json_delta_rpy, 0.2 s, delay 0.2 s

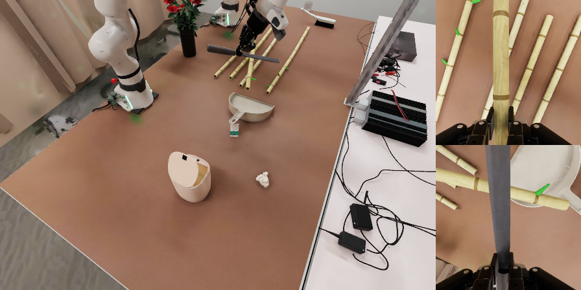R 462 -303 290, -44 -14 -88, 56 -81 -15, 17. L 374 97 243, 7 -2 -100, -94 -34 -6, 21. Camera 817 -1084 770, -32 52 -79, 87 49 -3

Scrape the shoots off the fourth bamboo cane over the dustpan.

{"right": {"position": {"x": -10.2, "y": 24.1, "z": 1.3}, "rotation": {"roll": 0.5, "pitch": 0.1, "yaw": -0.8}, "grip": 0.00}, "left": {"position": {"x": -0.1, "y": 0.2, "z": -0.7}, "rotation": {"roll": 1.4, "pitch": -4.9, "yaw": -0.3}, "grip": 0.00}}
